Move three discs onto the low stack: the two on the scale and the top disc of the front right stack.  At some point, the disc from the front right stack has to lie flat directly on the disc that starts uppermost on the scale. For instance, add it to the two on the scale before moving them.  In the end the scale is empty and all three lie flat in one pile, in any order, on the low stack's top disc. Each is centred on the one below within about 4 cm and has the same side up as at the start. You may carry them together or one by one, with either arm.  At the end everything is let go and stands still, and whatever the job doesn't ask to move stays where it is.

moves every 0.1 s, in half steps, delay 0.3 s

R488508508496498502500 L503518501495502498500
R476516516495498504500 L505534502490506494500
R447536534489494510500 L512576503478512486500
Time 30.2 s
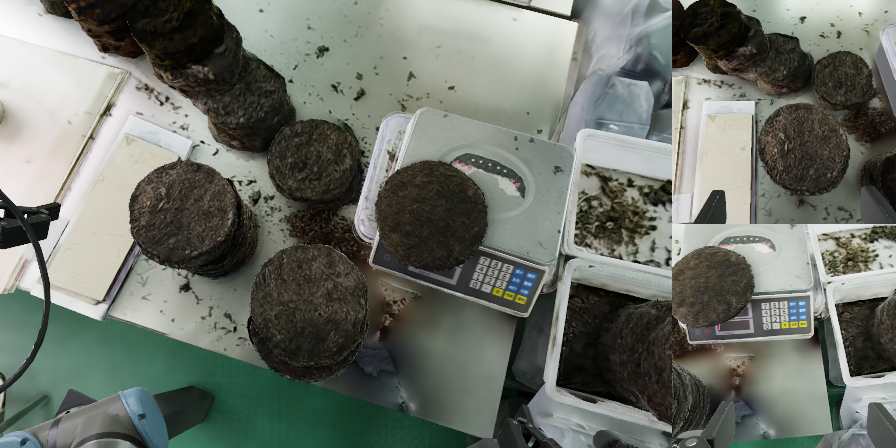C575 R565649231519587545593500462088 L405647298519587546592500461087

R429550547486492513500 L520602504470516479500
R405568560479488516500 L529636495460522470493
R396574566477488517500 L536646487454524464493
R389578570475486518500 L546652472450524455490
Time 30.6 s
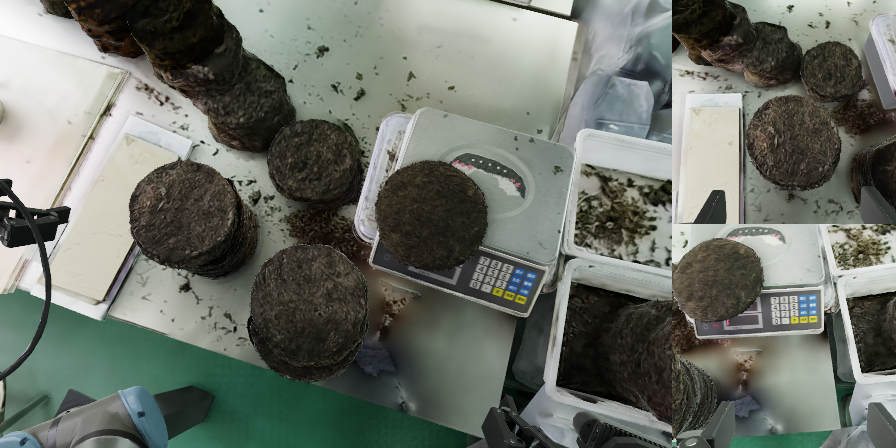C575 R557654236513590541594502465088 L407658299528590534589489456087

R390578572475486518500 L554646464449522449500
R392576571478486519500 L567636449448518436491
R394578570478488519500 L574626441446514428494
R402580564480488518500 L584604434446504417489
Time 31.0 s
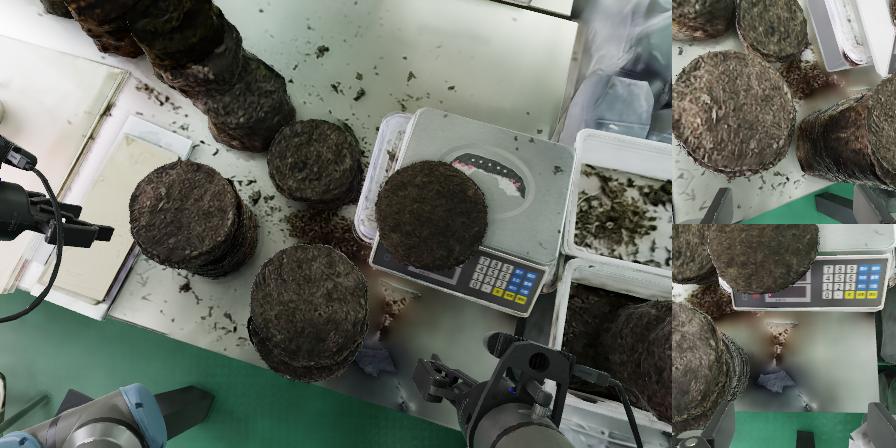C575 R540666246502596529595507471088 L413681296550586506577459452078

R406584559481490516500 L588584432446496413494
R416588553482490513500 L580552445450484417489
R424592549484492512500 L568532457452480425494
R441596539487492510500 L544514477465480448493
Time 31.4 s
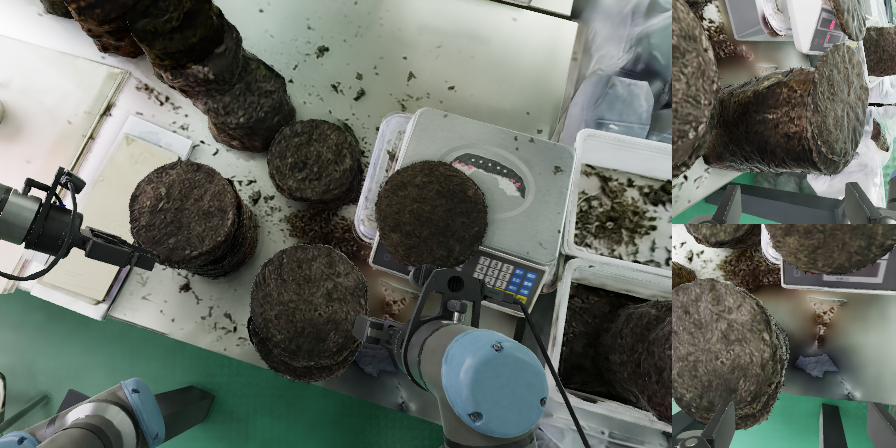C575 R520682259488598514596515478088 L429705283586545476539412473065

R455598530491494509500 L531508486476484463500
R474582515495496504500 L514502496491490485500
R486562507 L505500497495496494500
R496530502
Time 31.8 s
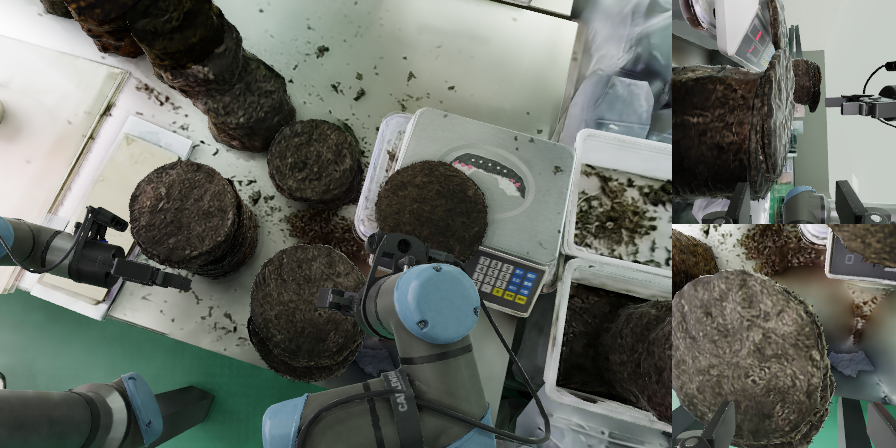C575 R509697266481598506596520480088 L438709278598507480506400497059

R498514501
hold
hold
hold
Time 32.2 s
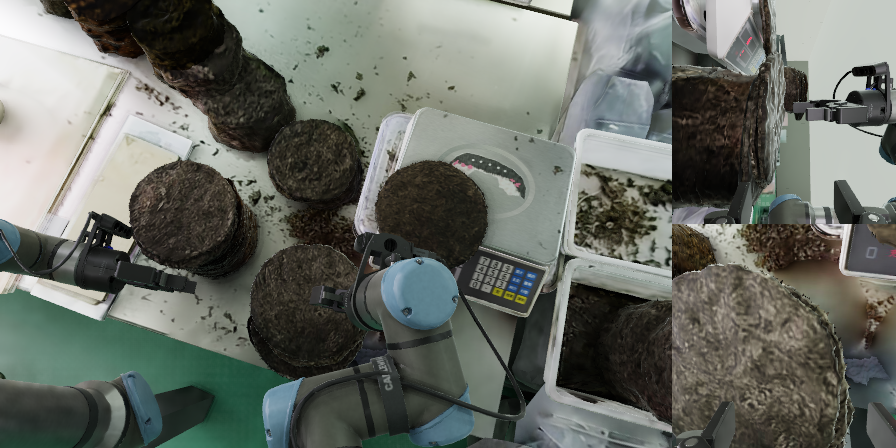C575 R507707268480598504596521481088 L439709277598502482502400500058

R500512500 L504504500
R498526501 L511510499
R490534502 L523522498
R484534503 L532530494
R471522505 L547532491
R463514506 L553528491
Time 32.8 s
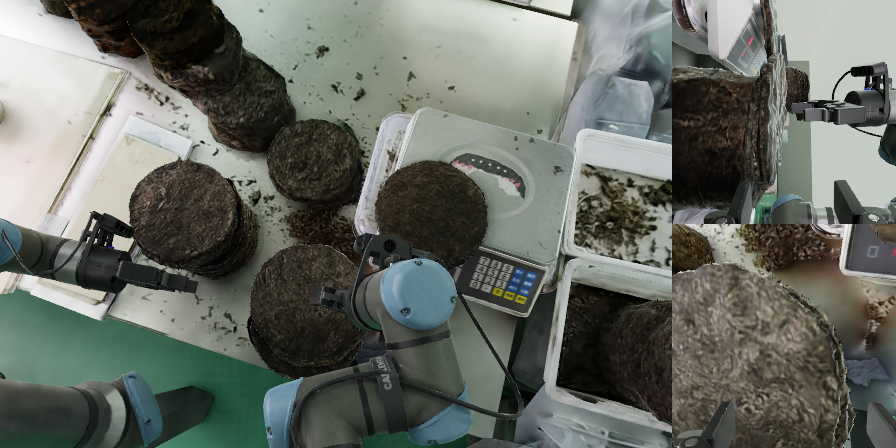C575 R507709268480598504596521481088 L440710277598502483502400500058

R456504510 L553520491
R456504510 L546514489
R458502509 L540506490
R458504509 L538502491
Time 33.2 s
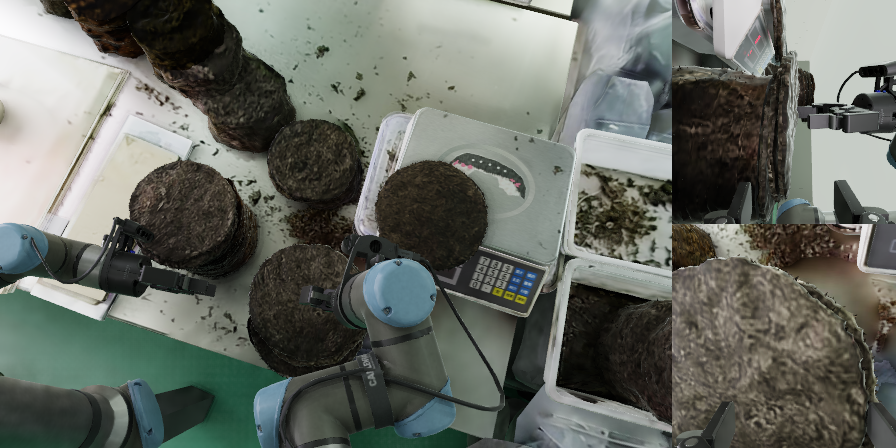C575 R501713269480598504596521481088 L448715276598502483502400500058

R462502509 L532500494
R465502510 L526500494
R478500506 L514500496
R490500502 L505500497
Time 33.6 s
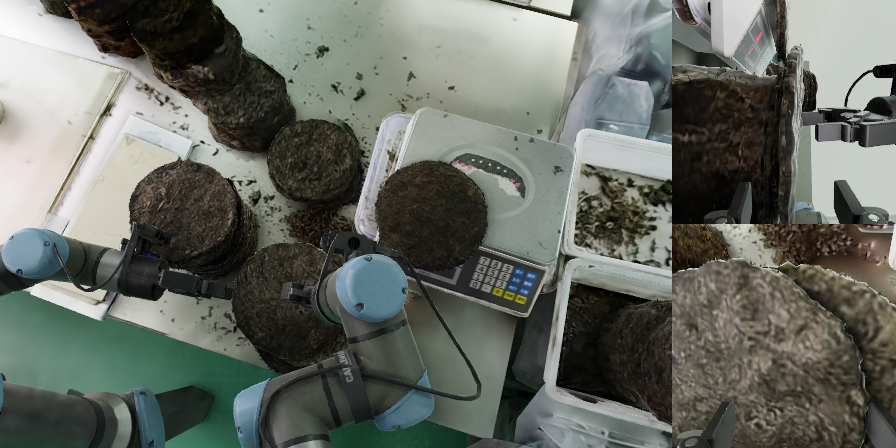C575 R493714270480598504596521481088 L456716275598502483502400500058

hold
hold
R503484501 L502496499500500500483
R504466500 L502492499500500500483
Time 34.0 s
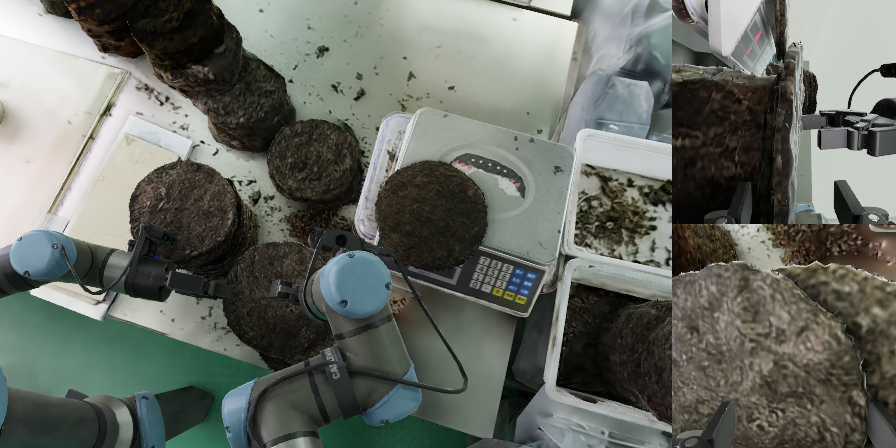C575 R490714271480598504596521481088 L458716274598502482502400500058

R513426499 L502488499500500500465
R518400496 L500486500500500500480
R540378481506504495500 L500484500500500500462
R556376465511506490500 L500482500500500500478
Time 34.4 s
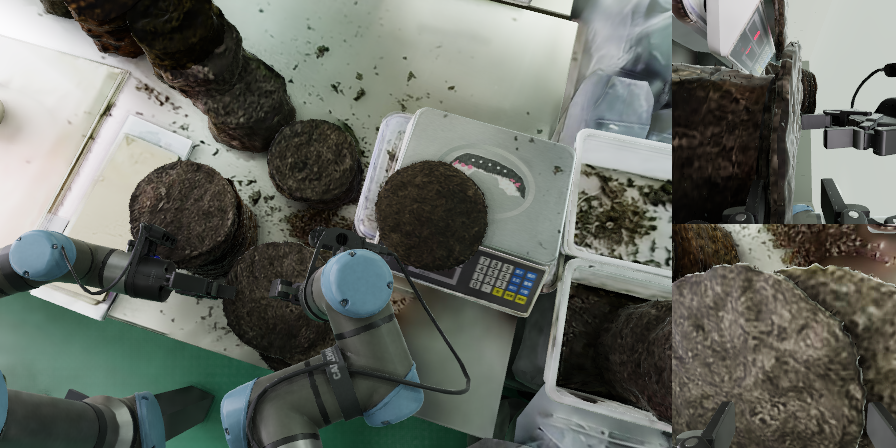C575 R491710271480598504596521481088 L458715274598502483502400500040

R585394440521512484500 L501462502500500500481
R599414429526514481500 L504440503500500500490
R613436416529516477500 L542442529503506501490
R613440416529516477500 L583458554501512502490
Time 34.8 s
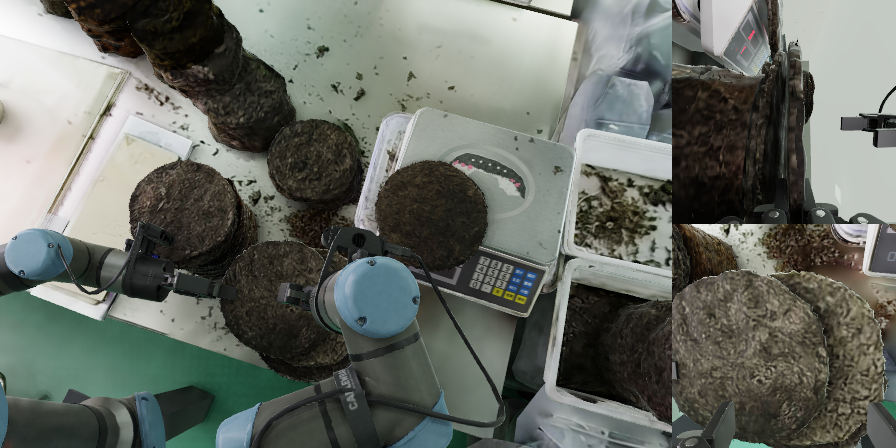C575 R498690266484598509596518480088 L458712274598502482502400500010

R612442414528518476500 L620484576502518504490
R612442414531518477500 L628496579499518503490
R604446420527516478500 L631506582502520504490
R596452426526514479500 L631506582502520504490
